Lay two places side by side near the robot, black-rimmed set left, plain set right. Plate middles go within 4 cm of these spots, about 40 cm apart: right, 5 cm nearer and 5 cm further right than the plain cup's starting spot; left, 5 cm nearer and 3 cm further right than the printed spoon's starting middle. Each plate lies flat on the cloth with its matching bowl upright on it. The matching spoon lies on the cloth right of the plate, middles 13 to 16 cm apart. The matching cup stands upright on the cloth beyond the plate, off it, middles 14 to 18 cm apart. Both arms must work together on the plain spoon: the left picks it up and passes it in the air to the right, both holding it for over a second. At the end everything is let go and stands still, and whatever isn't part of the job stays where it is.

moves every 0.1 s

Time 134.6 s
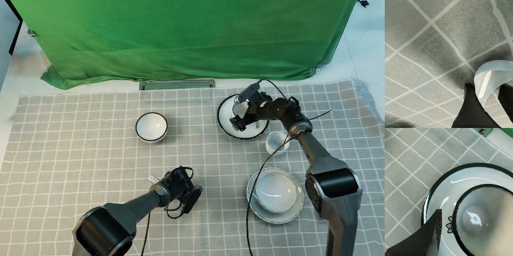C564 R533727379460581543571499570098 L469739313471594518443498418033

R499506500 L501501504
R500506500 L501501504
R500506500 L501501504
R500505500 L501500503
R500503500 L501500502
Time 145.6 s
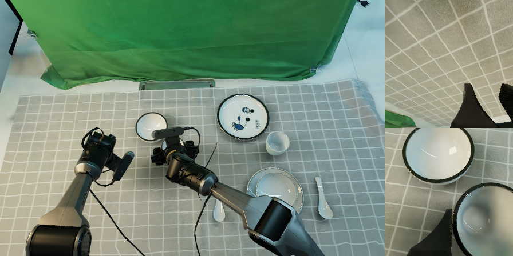C564 R476726345484580557597503523075 L418718330466593516454498411035

R504519500499499497490 L491497502499496499500
R504518500499499497490 L492497502499497499500
R504516500500499497490 L495497501
R504514500500500497490 L497497500
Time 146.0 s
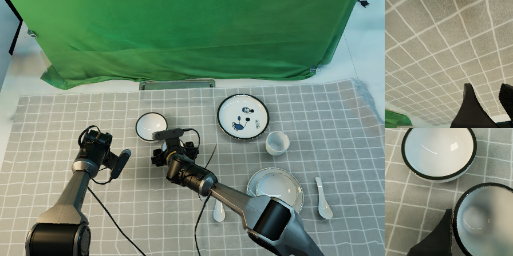C564 R475728344483580557597503524075 L416718330466593515456498410035

R504512500500500497490 L499498499
R504511500499500497490 L499498499
R504511500499499497490 L499498499
R504511500499499497490 L499498499
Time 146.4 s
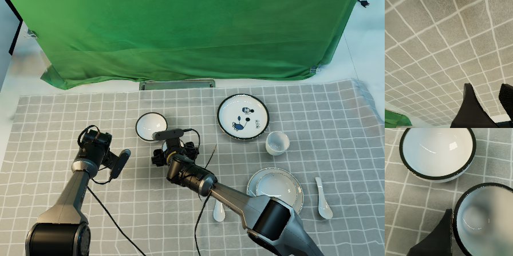C564 R476729345484581557597503524075 L416717330466593514456498410035

R503509499
R503507499
R502503500
R502503500
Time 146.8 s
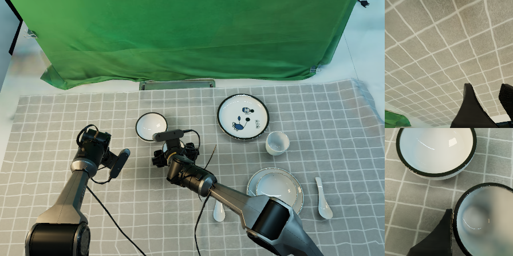C564 R476730344485581557597502524075 L416717330467593514457498410035

R502503500
R502503500
R501502500
R502502500
R502502500
R501502500
R501502500
R501502500
R501502500
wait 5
R501499499500501499520
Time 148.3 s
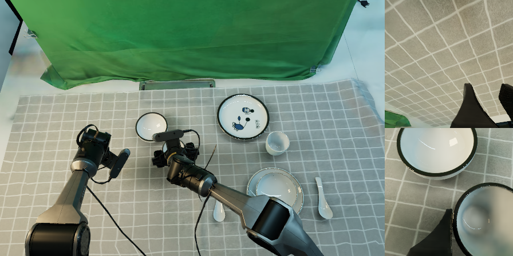C564 R476730344484581557597501525075 L416717330467593514457498410035

R501498498500501499520
R503491493500501499517
R502481488
R502467483
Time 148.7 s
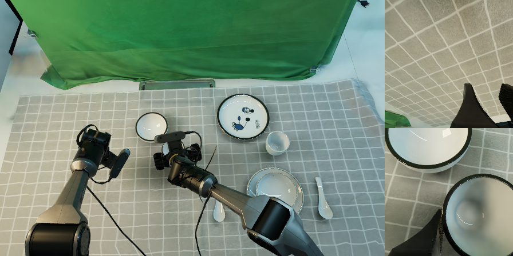C564 R479731343488582556597498524093 L416717330467593514457498410035

R501455480
R500448482502500503500
R501446486501500503500
R504447491500500504500
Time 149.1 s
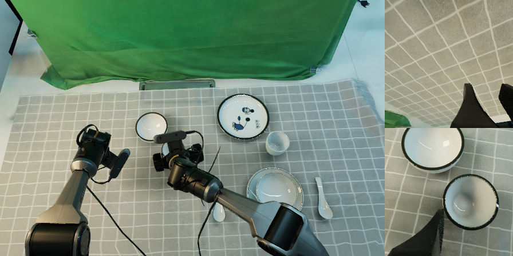C564 R480719338488582556597498523093 L416717330467593514457498410035

R505446495499500505500
R508445499499501507500
R511445502499502507500
R518449505498503508500
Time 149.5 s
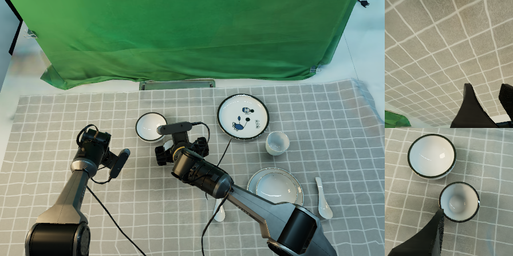C564 R484706338486583554598502522093 L416717330467593514457498410035

R522454507497503510500
R528462509496503511500
R531468510496503512500
R534477510495503513500
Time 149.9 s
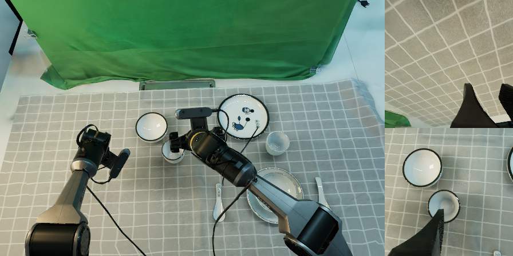C564 R494697342482585550598512516093 L416717330467593514457498410035

R534482510495503514500
R533484511496504514500
R532485512496504514500
R532486512496503514500
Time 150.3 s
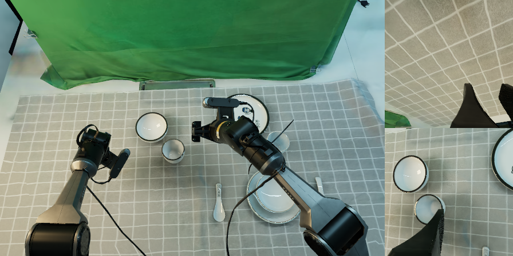C564 R506696346476586545597522509093 L416717330467593514457498410035

R533486513497503515500
R532486512497503515500
R532486513497504514500
R532485513497504514500
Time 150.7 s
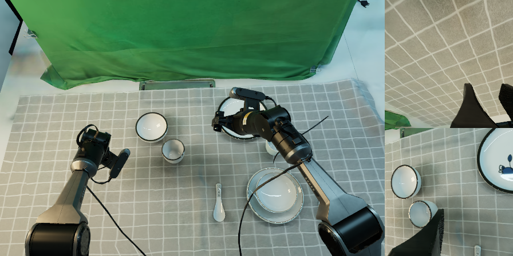C564 R520696351466586539593537500093 L416717330467593514457498410035

R533486513497503514500
R533487511497503513500
R533487510496503513500
R533488510496503513500
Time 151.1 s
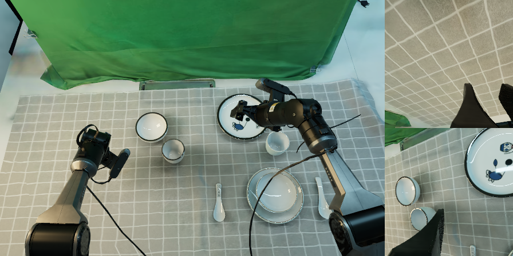C564 R533695356457583536587548492093 L416717330467593514457498410035

R533489511495503513500
R532490513496503512500
R532490514496503512500
R531495514497503512500
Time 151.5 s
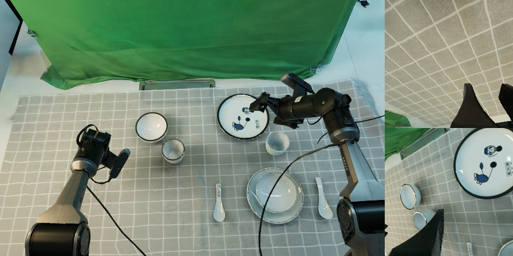C564 R546696360450580532580557483093 L416717330467593514457498410035

R530499514497503512500
R527507513497502511500
R525512512498502510500
R519518511499501509500
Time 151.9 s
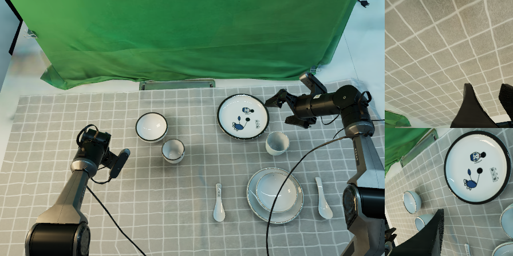C564 R557702364443577530573564475093 L416717330467593514457498410035

R514522510500501507500
R509527508500500506500
R506531506500500505500
R503519506502500503500
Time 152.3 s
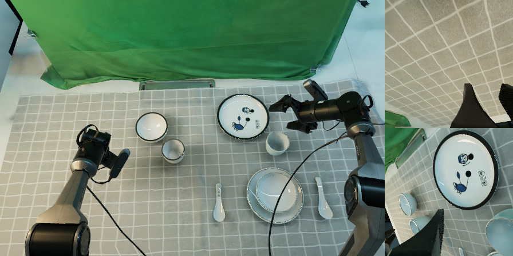C564 R561713365439574527569567472093 L416717330467593514457498410035

R503516507503501502500
R502514508503501502500
R502515508503501502500
R501510506502501502500
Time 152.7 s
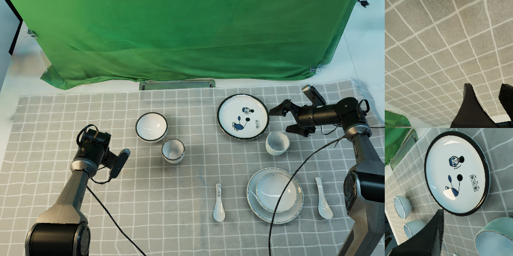C564 R562721366438574527568568472093 L416717330467593514457498410035

R501507506502501502500
R501505506503501502500
R500504506503501502500
R500504506503501501500
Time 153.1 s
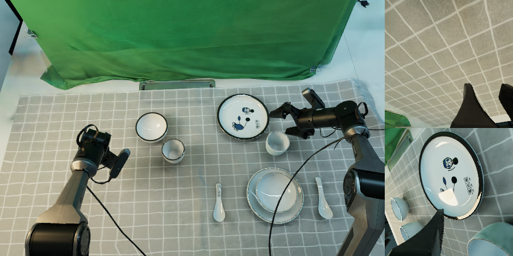C564 R563725366437573527567568472093 L416717330467593514457498410035

R500502506
R500502506502501501500
R500502506
R500501505
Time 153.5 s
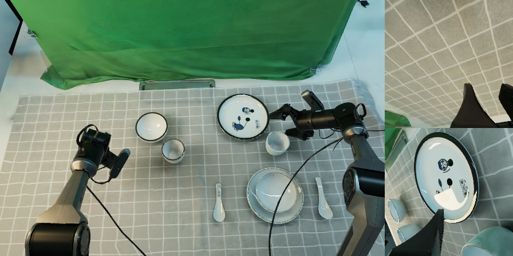C564 R564728366437573527567568471093 L416717330467593514457498410035

R499498505503501501500
R499495505503501501500
R498494505503501501500
R498493505
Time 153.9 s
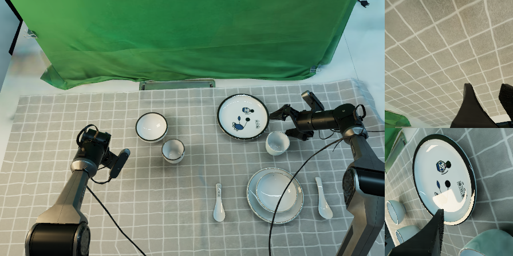C564 R564729367437573528567568471093 L416717330467593514457498410035

R498493505
R498493505
R498494504
R499495503
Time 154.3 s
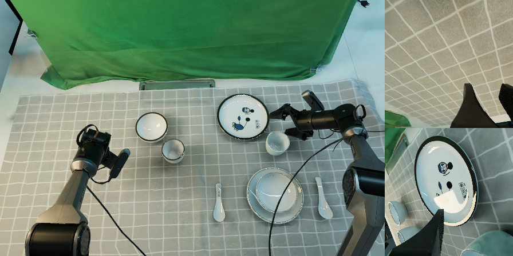C564 R564728367437572529566569471093 L416717330467593514457498410035

R499495502
R499496502
R499496501
R499497501
R499497501
R500498501
